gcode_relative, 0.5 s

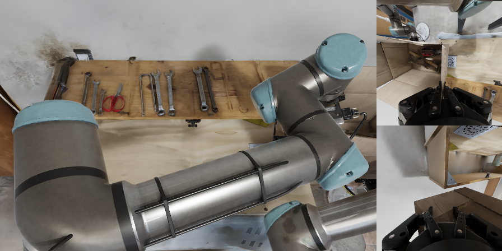R 422 -617 270, 82 43 37, -46 89 0, 62. L 426 -351 504, 33 -30 -89, 1 95 -32, 4. Camera -7 12 1068, 55 -3 -83, -2 -100 3

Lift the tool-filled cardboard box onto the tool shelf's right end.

T1 G91 G1 X113.8 Y12.0 Z1.0 A0.1 B0.0 C4.9 S62.1
T2 G91 G1 X113.9 Y18.5 Z-1.7 A-6.4 B0.2 C0.2 S0.0
